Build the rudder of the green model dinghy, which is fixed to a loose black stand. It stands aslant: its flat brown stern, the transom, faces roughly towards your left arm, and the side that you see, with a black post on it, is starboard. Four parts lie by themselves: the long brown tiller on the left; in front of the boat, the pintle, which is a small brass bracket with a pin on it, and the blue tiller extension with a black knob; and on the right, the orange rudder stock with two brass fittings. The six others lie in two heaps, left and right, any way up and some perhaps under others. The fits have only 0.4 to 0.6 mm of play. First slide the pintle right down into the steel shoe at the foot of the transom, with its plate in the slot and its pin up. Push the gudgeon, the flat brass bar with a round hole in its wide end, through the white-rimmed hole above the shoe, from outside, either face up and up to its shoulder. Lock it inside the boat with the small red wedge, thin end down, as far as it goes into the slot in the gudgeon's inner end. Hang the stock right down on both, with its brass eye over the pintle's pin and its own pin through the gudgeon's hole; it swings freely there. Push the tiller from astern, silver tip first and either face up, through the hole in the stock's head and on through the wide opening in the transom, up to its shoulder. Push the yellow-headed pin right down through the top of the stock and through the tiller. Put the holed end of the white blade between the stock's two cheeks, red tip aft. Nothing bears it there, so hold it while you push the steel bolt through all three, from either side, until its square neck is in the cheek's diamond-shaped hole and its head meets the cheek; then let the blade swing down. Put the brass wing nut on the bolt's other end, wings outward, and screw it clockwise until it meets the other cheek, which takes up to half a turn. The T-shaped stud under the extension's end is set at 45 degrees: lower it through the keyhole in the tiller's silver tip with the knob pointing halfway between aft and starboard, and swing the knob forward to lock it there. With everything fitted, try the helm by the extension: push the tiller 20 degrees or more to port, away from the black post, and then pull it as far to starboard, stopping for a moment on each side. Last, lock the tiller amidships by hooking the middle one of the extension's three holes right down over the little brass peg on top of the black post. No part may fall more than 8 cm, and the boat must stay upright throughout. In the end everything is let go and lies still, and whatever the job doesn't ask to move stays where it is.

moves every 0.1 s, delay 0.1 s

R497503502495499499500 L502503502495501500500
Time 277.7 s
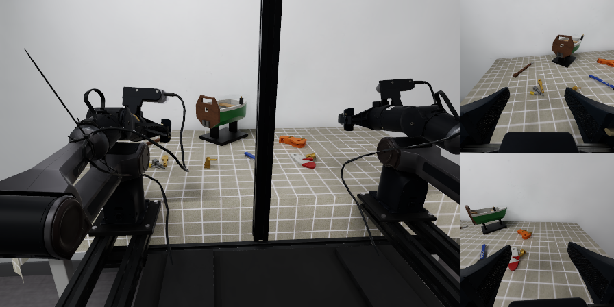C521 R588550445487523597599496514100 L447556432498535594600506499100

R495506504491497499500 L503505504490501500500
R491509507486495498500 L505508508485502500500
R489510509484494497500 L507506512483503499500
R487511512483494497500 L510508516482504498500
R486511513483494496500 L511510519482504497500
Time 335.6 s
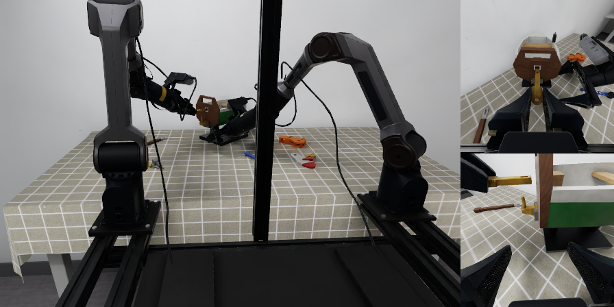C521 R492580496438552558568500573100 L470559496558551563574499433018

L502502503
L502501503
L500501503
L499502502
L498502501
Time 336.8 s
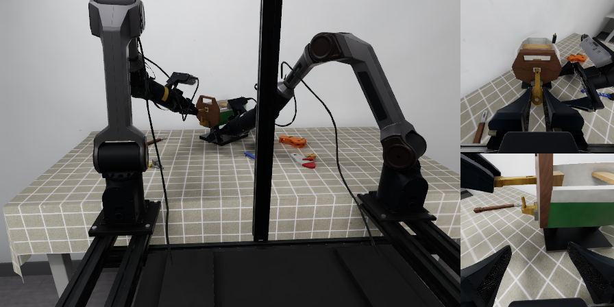C521 R492580496438552558568500573100 L471559497558551563574500432018

L502499501501500500490
L502498500503500502490
L501498500503500502490
L499497500
L498498500498499497490
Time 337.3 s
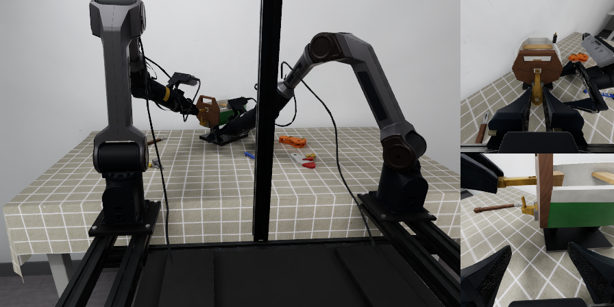C521 R492580496438552558568500573100 L471560498557551564574503432018

L498499500495499494490
L500499500496500495490
L502499499498501497490
L502498499501501500490
L502498499502501502490
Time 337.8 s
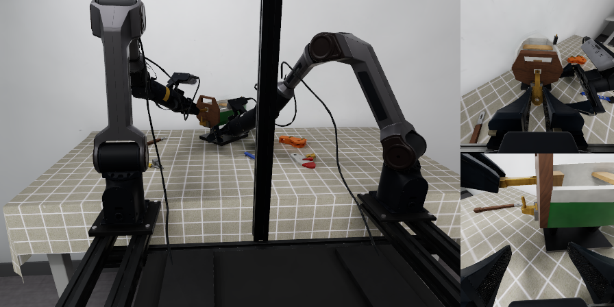C521 R492580496438552558568500573100 L472560498559551563574497433018

L501498499502501502490
hold
L500498499
L500498499
L500498499
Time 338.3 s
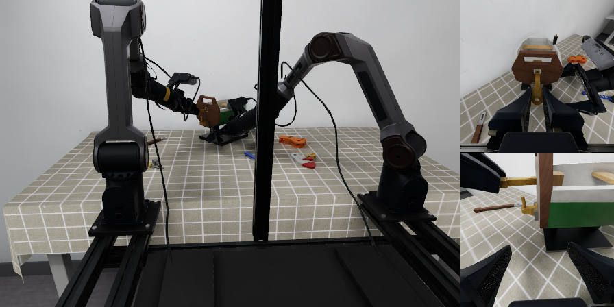C521 R492580496438552558568500573100 L472560498558551563574499433018

L500498499
L500499499
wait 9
L502499502500500500509
L504500504
L506500507
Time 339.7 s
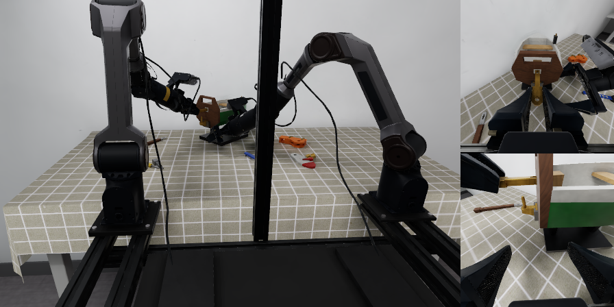C521 R492580496438552558568500573100 L472560498558551564574500433018

L508499510
L510499511
L510500512
L511501512
L511501512499500498500
